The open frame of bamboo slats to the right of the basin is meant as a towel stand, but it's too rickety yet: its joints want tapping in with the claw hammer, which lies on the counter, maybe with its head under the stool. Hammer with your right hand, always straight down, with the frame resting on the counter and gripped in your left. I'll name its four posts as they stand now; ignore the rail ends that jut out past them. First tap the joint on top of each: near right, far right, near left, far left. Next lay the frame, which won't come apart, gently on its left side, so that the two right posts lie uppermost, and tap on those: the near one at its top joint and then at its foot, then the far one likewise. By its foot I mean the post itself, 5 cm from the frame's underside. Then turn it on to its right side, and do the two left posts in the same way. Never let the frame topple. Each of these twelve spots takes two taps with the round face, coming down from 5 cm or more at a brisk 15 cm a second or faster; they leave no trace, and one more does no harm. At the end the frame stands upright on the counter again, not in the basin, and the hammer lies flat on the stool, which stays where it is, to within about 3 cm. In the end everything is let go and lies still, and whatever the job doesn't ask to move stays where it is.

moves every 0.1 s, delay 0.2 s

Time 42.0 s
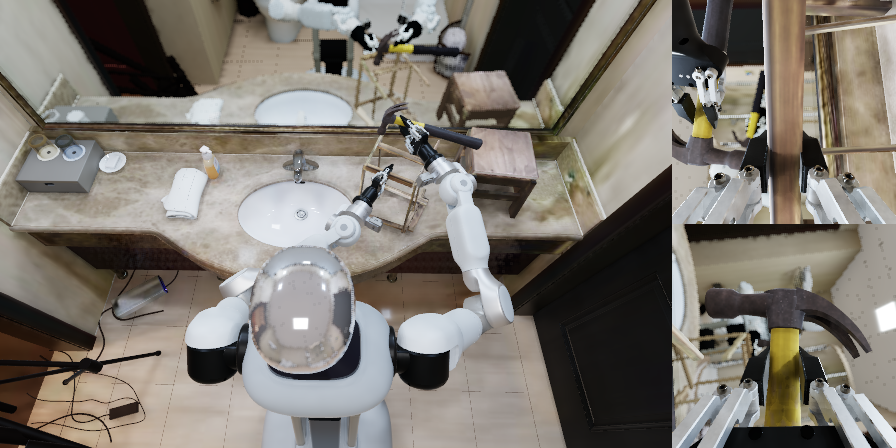C560 R554729477452492587512401497027e602750324 L552751449558505582504400503021e433767342

R496504501499500498490e496503501 L500504500
R502482499502499513490 L500504500
R506464498504499519490 L500504500
R508450498505500519490 L500504500
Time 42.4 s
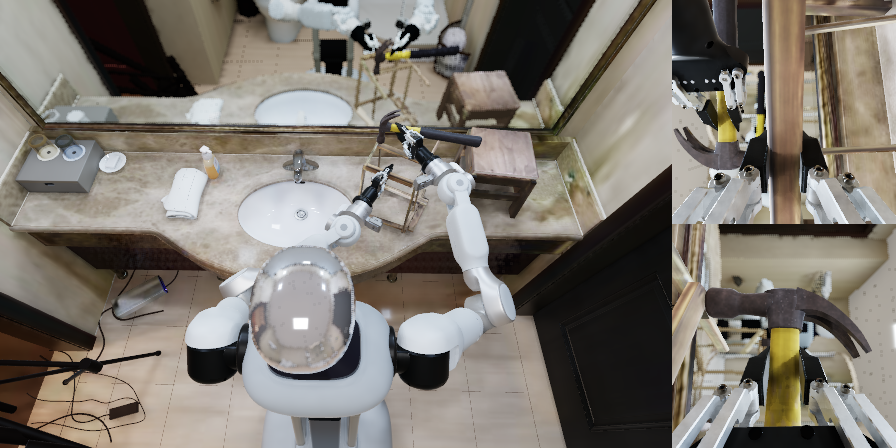C560 R553731477451495587508400499027e602750325 L552751449558505582504400503021e433767342

R501483499502500505490 L500504500
R493520500499500492490 L500504500
R491537501497500488490 L500504500
R491536501496499485490 L500504500
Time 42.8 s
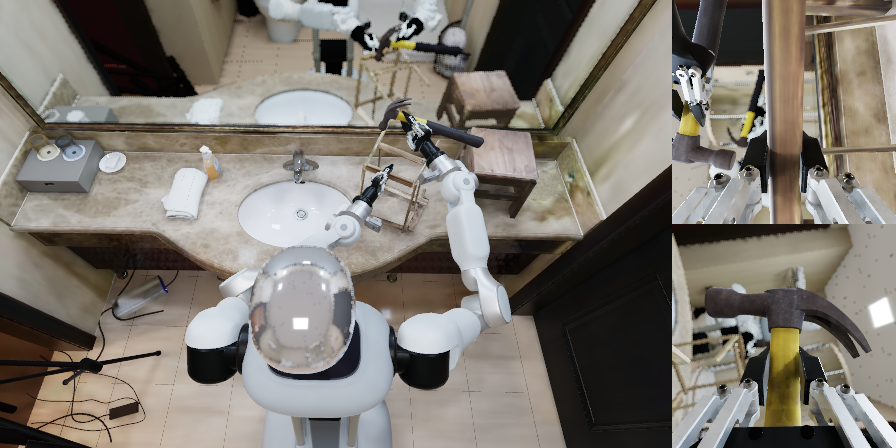C560 R554724477453488587516401495027e601751325 L552751449558505582504400503021e433767342

R490535501495499482490 L500504500
R497504500499500497490 L500504500
R503482498502500512490 L500504500
R507463498504500519490 L500504500
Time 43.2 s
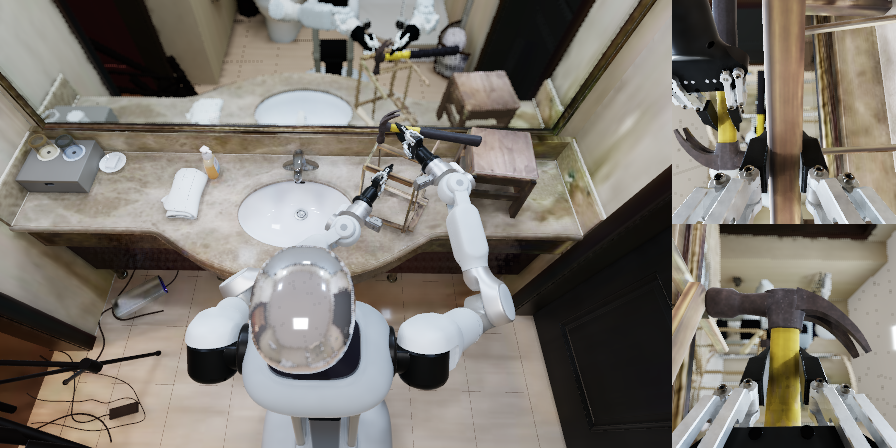C560 R552734477451499587501400499027e601750325 L552751449558505582504400503021e433767342

R508450498505500520490 L500504500
R503468499504500511490e490508503 L500504500
R498490499502500503490e493506502 L500504500
R496502499 L500504500
